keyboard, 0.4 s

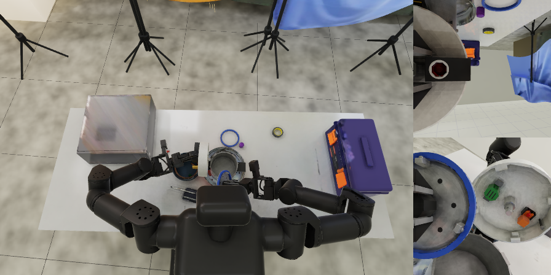R 101 1205 250, -84 50 20, 53 69 50, 28. L -59 1201 401, 96 -2 29, -2 -100 0, 34. Camera 1404, 0 92 38, 100 0 0

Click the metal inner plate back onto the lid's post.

R> a9 r12 w43 i4 q4 j11 x28 L> x34
